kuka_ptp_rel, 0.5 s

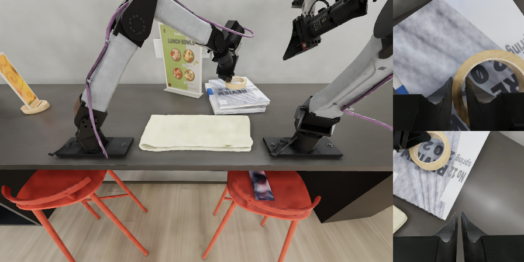R joints -20 59 58 -51 -40 -39, 259 -318 213, 67 44 -60, 55 -84 0, 5. L joints -56 131 105 -15 -21 -20, 377 -145 82, 69 -38 -62, -46 -89 3, 16. Camera -328 2 343, 77 1 -64, 1 -100 0

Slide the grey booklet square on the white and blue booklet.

R: GRIP(19.6)
L: PTP_REL {A1 0.06, A2 -0.03, A3 -0.22, A4 0.31, A5 0.20, A6 0.37}
L: GRIP(0.0)
